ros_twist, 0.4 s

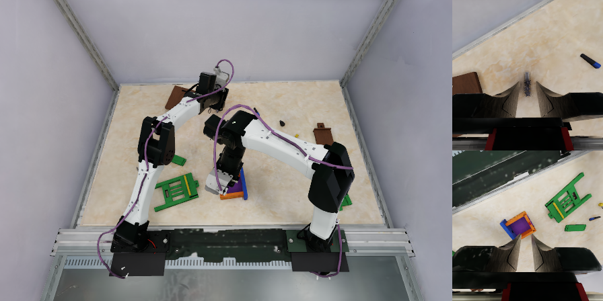R 179 3 152, -39 28 -88, 39 91 12, 23. L 602 33 37, 68 -37 -63, -48 -87 -1, 37. Camera -108 -19 862, 48 3 -88, 0 -100 -3

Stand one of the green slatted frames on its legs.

right_twist: {linear: {x: 0.000, y: 0.000, z: 0.000}, angular: {x: 0.00, y: 0.00, z: 0.00}}
right_gripper: {position: 0.024}
left_twist: {linear: {x: 0.000, y: 0.002, z: -0.014}, angular: {x: 0.00, y: 0.01, z: 0.00}}
left_gripper: {position: 0.037}
